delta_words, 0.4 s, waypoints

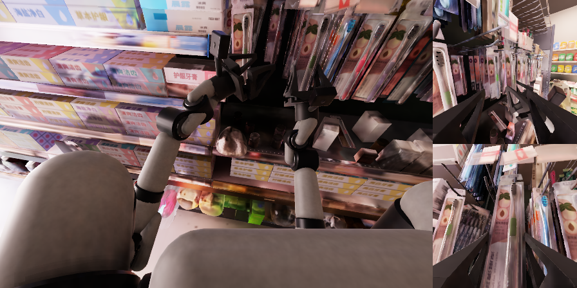R 239 195 466, -6 -73 68, 99 -12 -5, 56. L 109 165 429, 85 -32 41, 43 0 -90, 70. Base. Camera 563, 0 72 69, 100 0 0

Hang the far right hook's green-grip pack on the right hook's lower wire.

R right 5 down 3 away 8 tipaway 0 close 16 L open 1 B500500500
